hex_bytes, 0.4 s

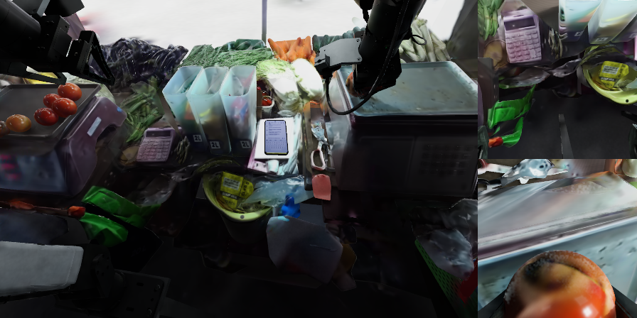R 245 260 407, 21 92 35, 14 -38 92, 54. L -281 164 335, 9 89 45, 98 -1 -18, 98. Camera 566, -6 77 64, 100 8 0

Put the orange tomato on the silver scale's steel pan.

5EE7AA8F48FC7F37FA7AC800800800800800800000
